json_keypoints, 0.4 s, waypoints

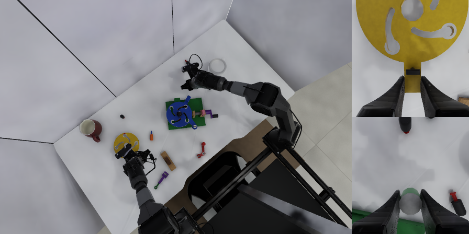R 471 -159 59, 27 -9 -96, -32 -95 -1, 27. L 342 291 53, 14 1 -99, 7 -100 0, 22. Camera 240 140 1022, 15 -12 -98, -63 -78 0
{"right": {"points": [439.2, -149.1, 173.9, 478.5, -137.3, 58.7, 463.5, -181.4, 58.5]}, "left": {"points": [324.2, 289.9, 171.4, 343.0, 270.4, 52.7, 340.1, 311.9, 52.7]}}

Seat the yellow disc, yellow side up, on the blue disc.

{"right": {"points": [394.3, -158.7, 262.6, 425.3, -107.5, 157.1, 413.4, -138.5, 144.6]}, "left": {"points": [342.0, 219.9, 234.0, 364.6, 199.4, 116.9, 372.0, 229.4, 117.2]}}
